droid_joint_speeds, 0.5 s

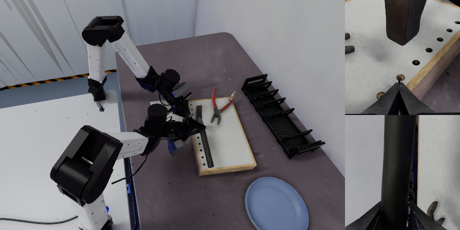R joints 48 105 48 40 53 107, 393 -62 134, 98 -9 -20, -19 9 -98, 21. L joints -25 107 45 35 29 14, 380 30 68, 49 -77 -41, -84 -54 2, 0. Camera 209 -374 719, 13 55 -82, 97 -23 0

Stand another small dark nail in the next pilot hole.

[0.00, 0.00, 0.00, 0.00, 0.00, 0.00, 1.00, -0.04, 0.10, 0.09, 0.02, -0.02, -0.01, 1.00]
